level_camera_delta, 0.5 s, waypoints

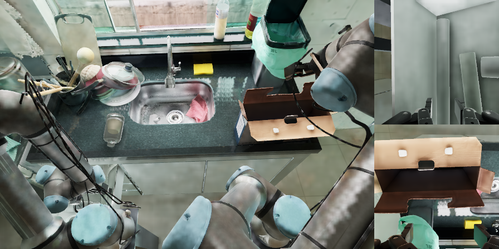R 342 498 480, -2 88 48, -100 -1 -3, 88. L -424 1078 286, 51 86 1, -86 51 -2, 36. Camera 917, -2 85 53, 100 2 0

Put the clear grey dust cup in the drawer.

R500500500500500500501 L463413512522554518501
